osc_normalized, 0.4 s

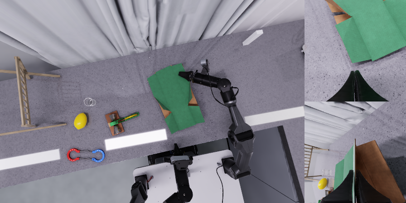R 605 -69 109, 50 78 -36, 8 -46 -89, 3. L 233 45 106, 76 -8 -64, -19 -98 -9, 0. Camera 430 129 867, 8 -1 -100, -20 -98 0

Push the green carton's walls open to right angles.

[-0.004, 0.004, -0.056, 0.000, -0.003, -0.002, 1.00, 0.050, -0.271, -0.088, 0.126, -0.051, -0.079, 1.00]
